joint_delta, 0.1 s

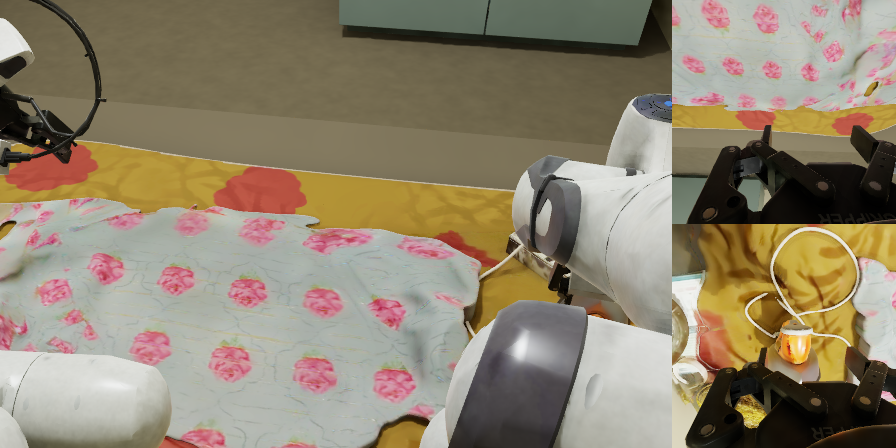R joints -11 -41 -6 -164 -9 130 -2, 322 -358 246, 9 -9 -99, 16 98 -7, 88. L joints 6 -55 24 -154 10 127 18, 346 431 399, 46 -1 -89, -2 100 -2, 88. Camera -318 -101 916, 75 13 -65, 17 -99 0

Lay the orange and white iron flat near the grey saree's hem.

R498503502502499500502500 L500503502502501502503500
